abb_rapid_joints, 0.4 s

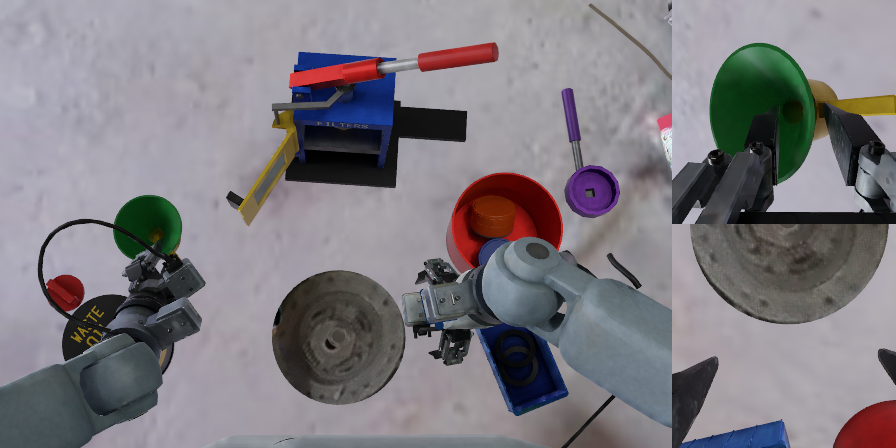R joints -51 43 -30 107 -21 -33 -55, 228 -103 104, -5 29 -96, 99 17 0, 101. L joints 66 -30 32 -104 -16 32 -28, 329 280 99, 65 1 -76, -67 -48 -57, 29. Camera 127 26 1329, 19 0 -98, 0 -100 0
T_ROB_R: MoveAbsJ [-50.6,43.0,-29.6,106.6,-20.9,-32.7,-54.8], vmax, fine, tool0;
T_ROB_R: g_MoveTo 100.9;
T_ROB_L: MoveAbsJ [65.7,-29.6,31.6,-104.4,-16.4,31.6,-27.5], vmax, fine, tool0;
T_ROB_L: g_MoveTo 28.7;

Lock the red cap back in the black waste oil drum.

T_ROB_R: g_MoveTo 101.4;
T_ROB_L: MoveAbsJ [72.6,-24.1,28.1,-113.1,-31.1,27.9,-39.4], vmax, fine, tool0;
T_ROB_L: g_MoveTo 40.1;
